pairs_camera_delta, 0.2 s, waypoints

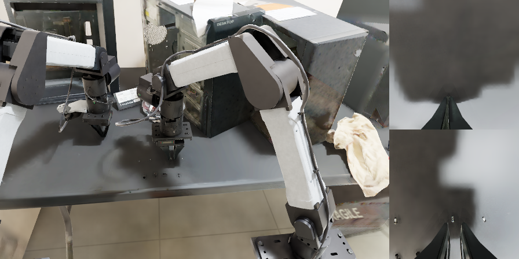R -65 71 767, -5 80 60, 99 -5 15, 14. L -280 10 833, -8 79 60, -5 -61 79, 1. Camera 553, 7 -79 -62

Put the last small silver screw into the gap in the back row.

R: position x=+17 y=-26 z=-27 rotation rx=+0.4 ry=-0.3 rz=+0.3 grip=+41 | L: position x=+5 y=-25 z=-18 rotation rx=+0.1 ry=+1.1 rz=+0.7 grip=-1
